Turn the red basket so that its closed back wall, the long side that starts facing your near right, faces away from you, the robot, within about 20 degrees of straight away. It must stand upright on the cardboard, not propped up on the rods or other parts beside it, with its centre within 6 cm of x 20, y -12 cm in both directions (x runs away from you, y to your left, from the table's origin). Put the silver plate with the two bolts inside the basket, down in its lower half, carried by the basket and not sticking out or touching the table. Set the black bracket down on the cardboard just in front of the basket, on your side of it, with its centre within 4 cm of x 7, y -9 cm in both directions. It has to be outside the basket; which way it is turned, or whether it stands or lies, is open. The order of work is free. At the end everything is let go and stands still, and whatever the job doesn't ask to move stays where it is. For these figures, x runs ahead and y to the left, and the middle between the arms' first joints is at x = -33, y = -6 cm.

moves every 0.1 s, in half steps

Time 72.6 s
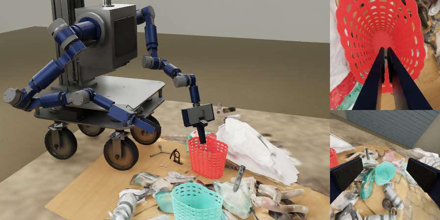C520 R492642592587535466477467409086e354626629 L546696677518594472414500448004e492616758

L496594501489500494497
L498574500
L500558500
L502536500
L502518500
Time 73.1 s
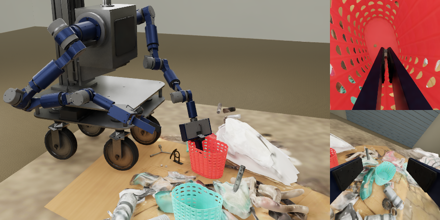C520 R492642592587535466477467409086e354626629 L545715678520593468414500449004e493616759

L502508498500500500517
L502500498500500500517
L500500500500500500506
hold
hold
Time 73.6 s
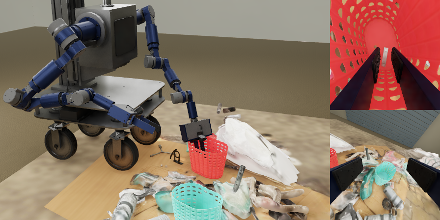C520 R492642592587535466477467409086e356627628 L545716677520592467414500449020e493616759

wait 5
R511504514498494513500 L497472505
R519508529496490525500 L495442509
R534508547491482542500 L489408516
R544512557489478555500 L487380520
R547506561489476557500 L495392556505498505500
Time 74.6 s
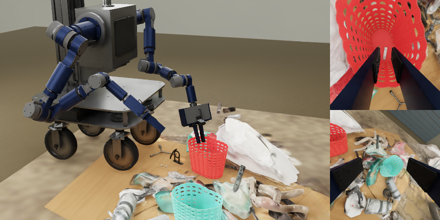C520 R499646603573564475506458410086e382635618 L544693682519593468414500449020e486623764

R543508562489476557500 L505414586512498508500
R557512582495472554500 L516432607516498509500
R564518603499468553500 L522446618518500511500
R561522609500468549500 L527450621518500511500
R559526608502470544500 L527450621518500511500
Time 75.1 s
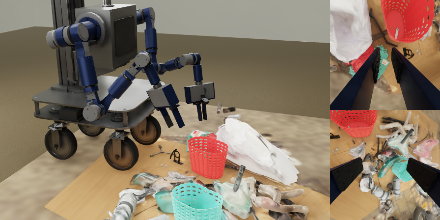C520 R513653628538592488550469419086e433631622 L549676712510598483414500448020e491624769

R553532617504474536468 L527448623518498511500
R546536616505480528468 L527450621518498511500
R540540617503484520488 L523456610516500511500
R537542618503488516500 L521460596516500509500
R531544620502490512500 L517470566511498504500
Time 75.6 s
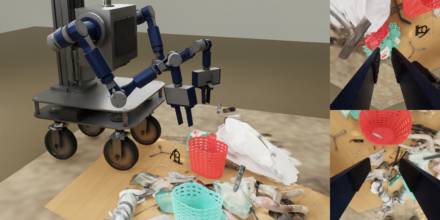C520 R524663660519598496568484428055e451621640 L555665740501600499415500447020e502622774

R527544621503492508500 L511482539505498503500
R521548620503496504500 L503492518
R518552619 L503498504
R515558599
R515560573500498502500
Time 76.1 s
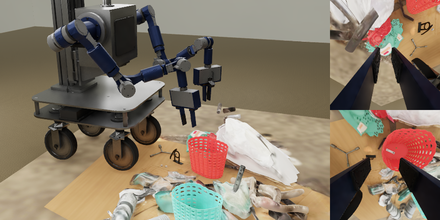C520 R530676687517599498570487430055e455614657 L556663744500600500415500447020e504621776

R508550537
R508534511
R502518500
hold
hold
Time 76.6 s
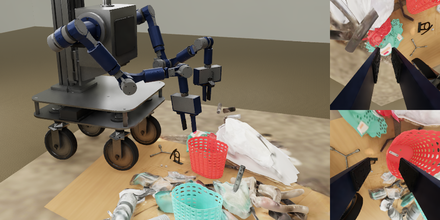C520 R531685692515599498570488430055e456612660 L556663744500600500415500447020e504621776

hold
hold
R504512497500500498479
R509526492500500498479
R510546490500500500493
R510560490
